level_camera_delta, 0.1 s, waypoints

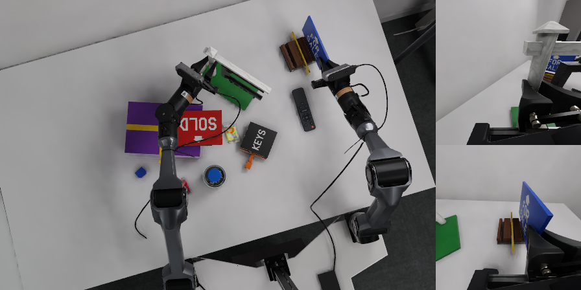R 323 1358 410, -35 37 86, 93 1 37, 6. L -28 1310 393, 58 16 80, 81 0 -58, 21. Camera 1470, -1 99 10, 100 1 0

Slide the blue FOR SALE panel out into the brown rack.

R498499504502498500494 L500500500500500500486
